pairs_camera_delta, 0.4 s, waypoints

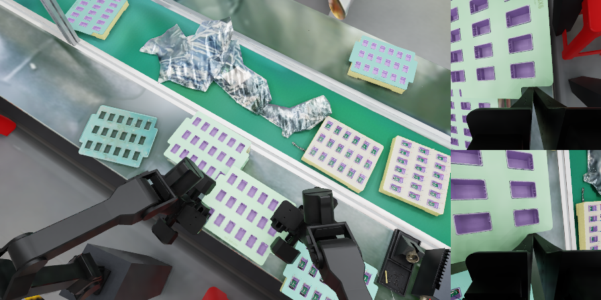R 180 173 745, -6 -6 100, 60 -80 -1, 0. L -73 157 752, 39 32 86, -60 80 -3, 0. Camera 855, 2 -39 -92

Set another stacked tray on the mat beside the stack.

R: position x=+1 y=+20 z=-8 rotation rx=+0.1 ry=-1.4 rz=-0.6 | L: position x=+18 y=+19 z=-12 rotation rx=+0.0 ry=+2.1 rz=+0.0
